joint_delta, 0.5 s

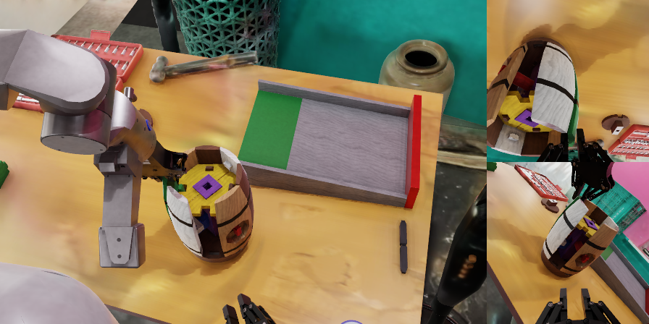R joints 17 59 -104 -117 2 7 -65, 245 -102 105, 87 42 -25, 49 -68 55, 18. L joints -106 17 123 -108 11 12 -60, 402 31 166, 37 2 -93, -13 99 -3, 11. Camera 12 -202 725, 60 17 -78, 19 -98 -8

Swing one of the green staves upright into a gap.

R500500500500500500500499 L492459503529473495484489
